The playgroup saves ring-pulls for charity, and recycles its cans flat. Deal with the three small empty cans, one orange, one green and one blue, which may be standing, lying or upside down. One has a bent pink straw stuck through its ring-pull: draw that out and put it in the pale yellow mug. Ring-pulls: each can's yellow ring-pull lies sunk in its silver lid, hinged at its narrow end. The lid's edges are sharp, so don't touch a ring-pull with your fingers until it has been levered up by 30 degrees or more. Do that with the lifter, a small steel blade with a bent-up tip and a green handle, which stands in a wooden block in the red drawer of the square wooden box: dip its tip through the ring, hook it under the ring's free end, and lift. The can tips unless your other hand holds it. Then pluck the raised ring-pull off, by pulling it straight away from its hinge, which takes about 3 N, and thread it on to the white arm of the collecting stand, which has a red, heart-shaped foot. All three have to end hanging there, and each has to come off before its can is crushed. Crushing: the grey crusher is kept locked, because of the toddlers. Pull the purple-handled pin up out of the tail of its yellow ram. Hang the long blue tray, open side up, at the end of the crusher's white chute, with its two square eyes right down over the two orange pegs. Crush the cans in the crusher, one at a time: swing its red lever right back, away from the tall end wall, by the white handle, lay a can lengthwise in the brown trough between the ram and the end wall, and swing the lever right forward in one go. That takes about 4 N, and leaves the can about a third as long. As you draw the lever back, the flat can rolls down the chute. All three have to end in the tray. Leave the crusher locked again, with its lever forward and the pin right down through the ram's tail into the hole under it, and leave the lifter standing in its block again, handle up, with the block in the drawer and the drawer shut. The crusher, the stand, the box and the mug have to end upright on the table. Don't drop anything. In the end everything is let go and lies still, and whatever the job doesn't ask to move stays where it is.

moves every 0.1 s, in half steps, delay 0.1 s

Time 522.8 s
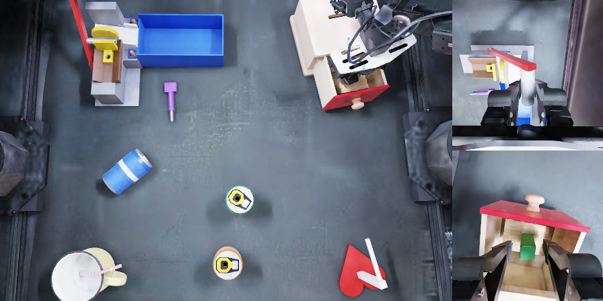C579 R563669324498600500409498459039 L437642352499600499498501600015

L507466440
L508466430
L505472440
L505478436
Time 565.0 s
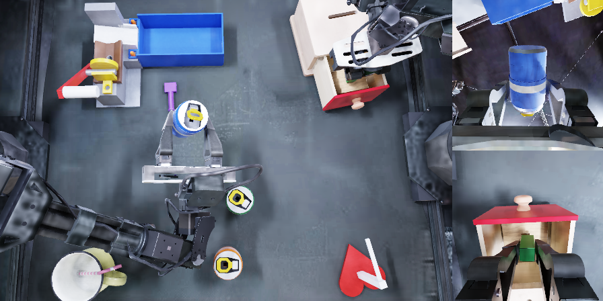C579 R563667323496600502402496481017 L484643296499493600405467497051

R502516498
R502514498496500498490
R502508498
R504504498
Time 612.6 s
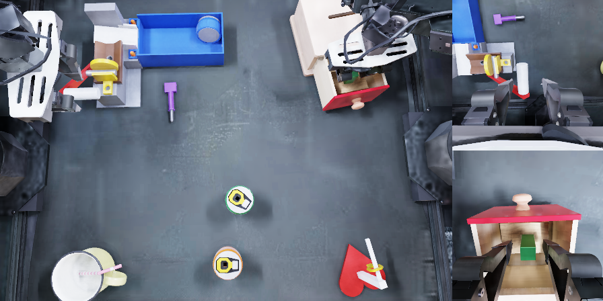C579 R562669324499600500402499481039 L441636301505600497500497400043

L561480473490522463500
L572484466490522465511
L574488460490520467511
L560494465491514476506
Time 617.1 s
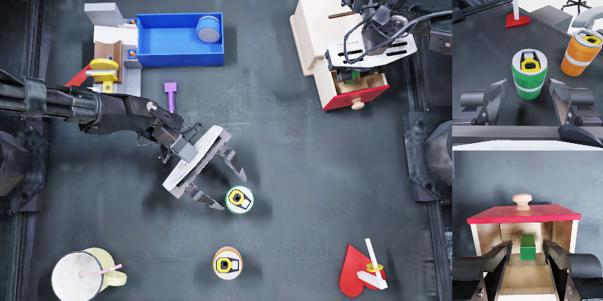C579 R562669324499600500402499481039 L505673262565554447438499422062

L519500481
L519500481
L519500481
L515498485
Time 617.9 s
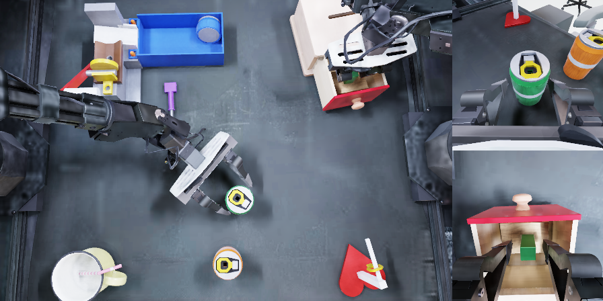C579 R562669324499600500402499481039 L508675260565554447438498422062

L508490490
L506492492
L504494494
L502496496
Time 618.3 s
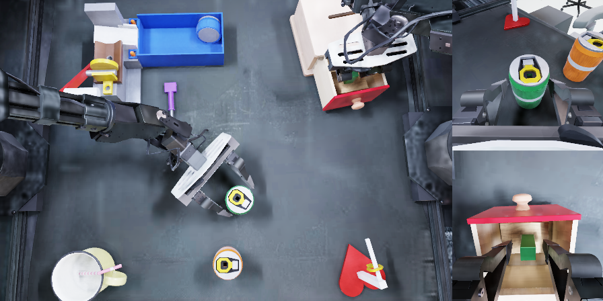C579 R562669324499600500402499481039 L509674259565554447437499422062

hold
hold
hold
R500502500500500498460 L500498500500500498460
R500500500500500500460 L500498500500500498460
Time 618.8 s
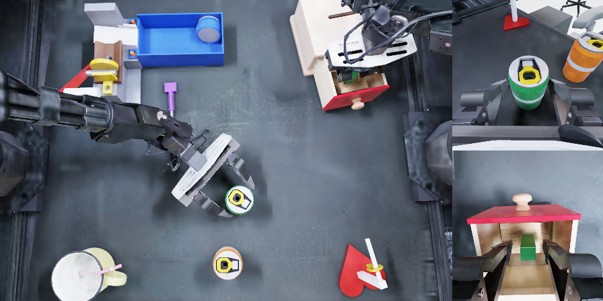C579 R562669324499600500402499481025 L509674259565554447437500422053

R500500500500500500475 L498498500500500500460
R498500500500500500483 L498500500500500500460
R498500500500500500483 L498500500500500500460
R500500500500500500483
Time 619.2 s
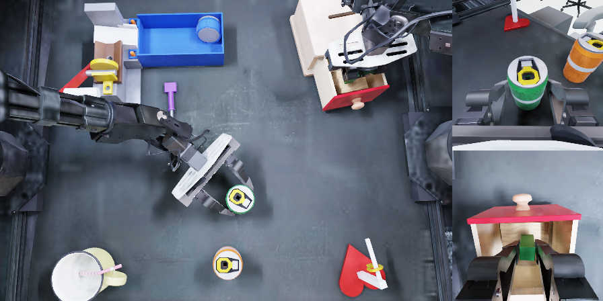C579 R562669324499600500402499481017 L509674259565554447437500423053

R500492500 L500482500
R500484498502500502490 L500462500
R500470498506500506490 L506440496498508502490
R500460500508500508490 L512430495496516502490
R500456500508500508490 L529426487494528506490
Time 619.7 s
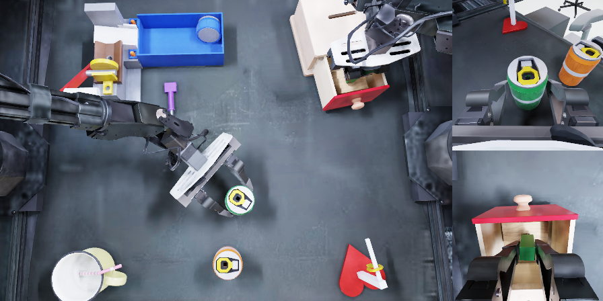C579 R563665323497600501402497481017 L509668257561554442434495425053

R502458498506500508490 L543422488492536508490
R500470498504500506490 L532448498496526504490
R500462500504496504490 L534458496498526508490
R498450500506494504490 L547450490495530514490
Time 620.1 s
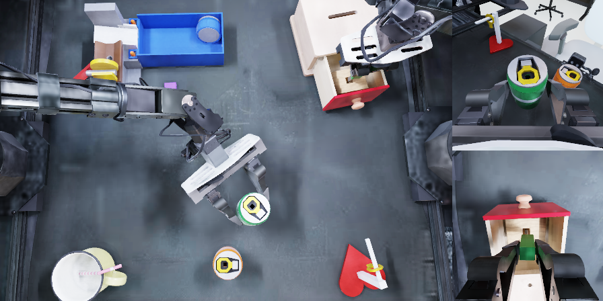C579 R564660323494600504402495481017 L514657253547554430421489439053

R494442498510484504490 L543452490493534514490
R492444494516472501490 L532462494493536512490
R487448485518464499490 L518480501496522508490
R483450477520460499490 L512490509498508504490
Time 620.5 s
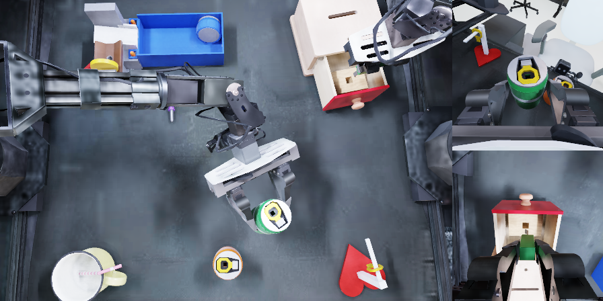C579 R563652321493599508404495471017 L519650250528553420412480456053

R478448467520458499490 L507496512
R474444461520458499490 L507498512
R470442452520458499490 L509496512
R469440448520458499490 L509496512
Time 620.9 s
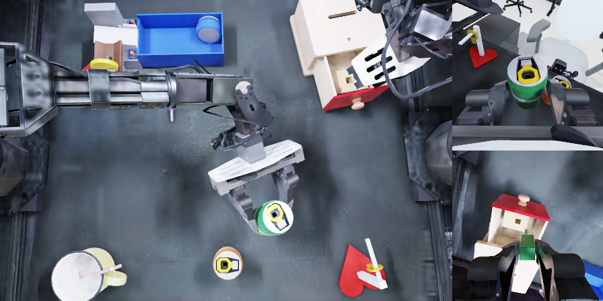C579 R560644315491598518414501448017 L520649250525553419411479459053

R478458463514472499490 L505496510
R476460463512476501490 L504498506
R474454457514474501490
R474458459514476501490
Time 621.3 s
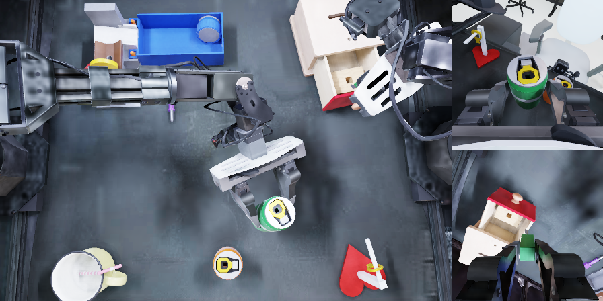C579 R556636306488596525427508432017 L521649252526553419412479457053

R472456453514474501490
R468454450514472499490
R470460452512474499490
R469462448514474499490
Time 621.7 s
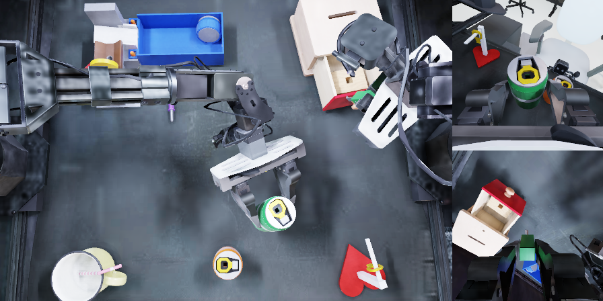C579 R551629296484594529441514421017 L521649252526553419412479457053

R467458444516474501490
R469462448514474501490
R469464446514474499490
R467462444514472499490
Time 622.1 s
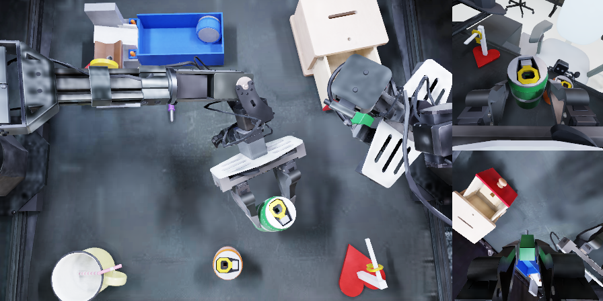C579 R547623287480592534453521414017 L521649252526553419412479457053

R469466448512474499490
R467468444514472501490
R465466442516470499490
R471472448514474501490
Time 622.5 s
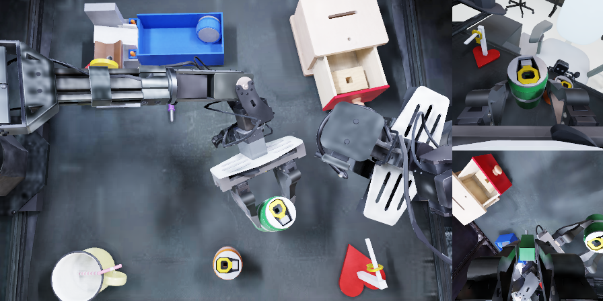C579 R542619278476590537467528410017 L521649252527553419412479457053

R469474446514472501490
R465474442516468501490
R472480455512474501490
R474484455514472501490
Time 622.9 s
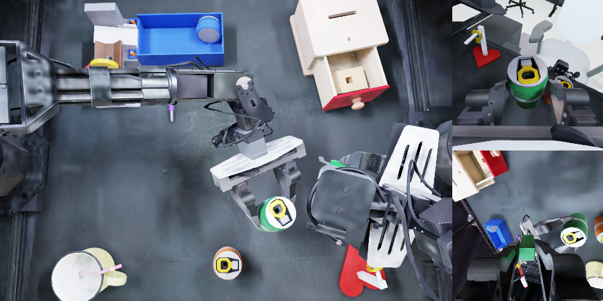C579 R538615268470587539484535408017 L521649252527553419412479457053

R468484450516468501490
R467490442520462499490
R469496444520460499490
R472506453520460501490
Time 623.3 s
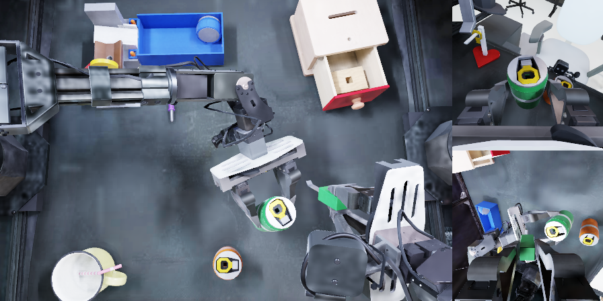C579 R533614259463584540504545411017 L521649252527553419412479457053

R474514461518460501490
R481524473516464501490
R487532483514472501490
R490528492512478501490
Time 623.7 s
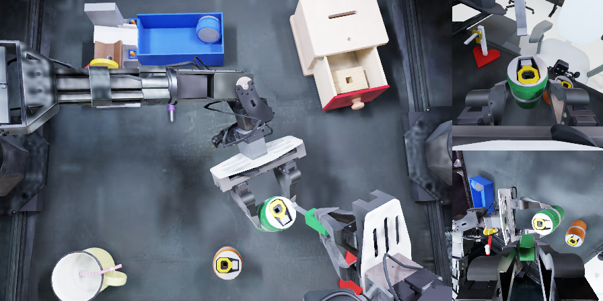C579 R530618252454580539523553418017 L521649252527553419412479457053

R494520496510484501490
R496516498506490500490
R496516500504494500490
R496516500504496500490
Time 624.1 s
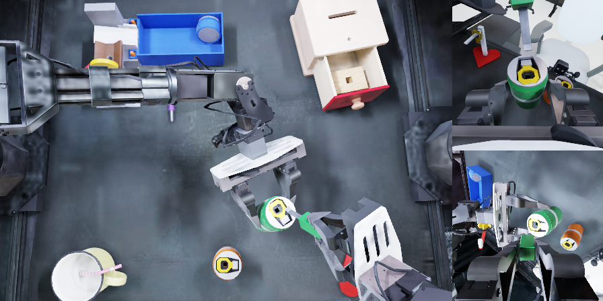C579 R529622251451579538531556423017 L521649252527553419412479457053

R496516500504496500490
R496516500504496500490
R496514500
R496508500
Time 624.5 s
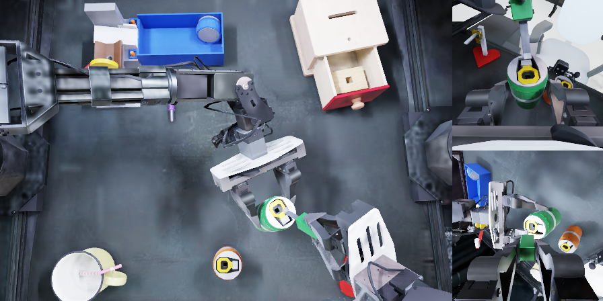C579 R528624251451579538532557424017 L521649252527553419412479457053

R498504500
hold
hold
hold
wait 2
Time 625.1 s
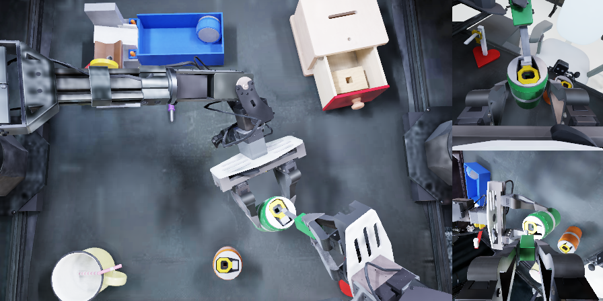C579 R528625251451578538533557425017 L521649252527553419412479457053

hold
hold
hold
R500506500502498498490
R500512500504498496490
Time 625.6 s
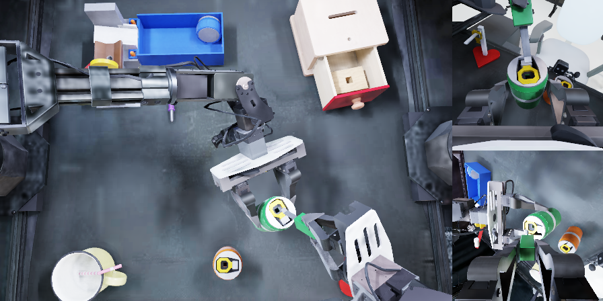C579 R528625251451578538532558425017 L521649252527553419412479457053

R498510498
R498512498
R498514498502500498490
R496512498
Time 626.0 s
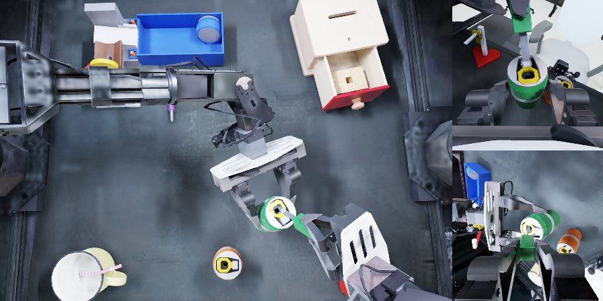C579 R528627250451578539534558426017 L521649252527553419412479457053

R496512498502502498490
R496512498
R496510498502502498490
R496510498
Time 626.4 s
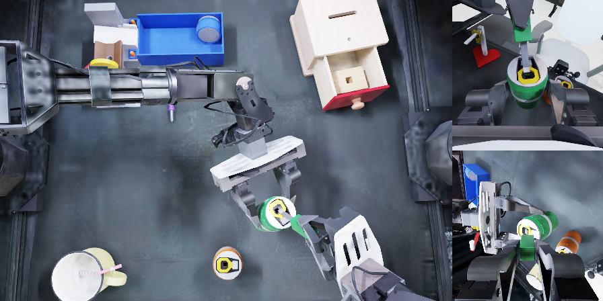C579 R527630250453578541534559427017 L521649252527553419412479457053

R496510498502504500490
R496512496
R500500500500500500490
R500500500 L502496500
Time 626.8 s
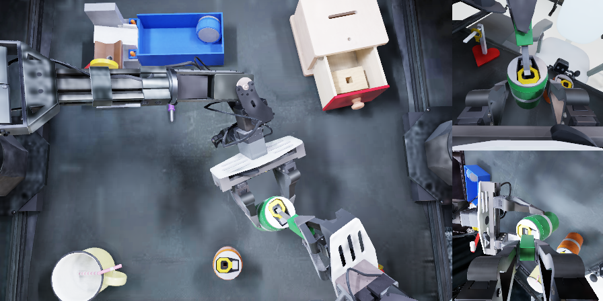C579 R527632250453577543533560427017 L520650252526554420412479458053

L500496500
L500496498
hold
hold
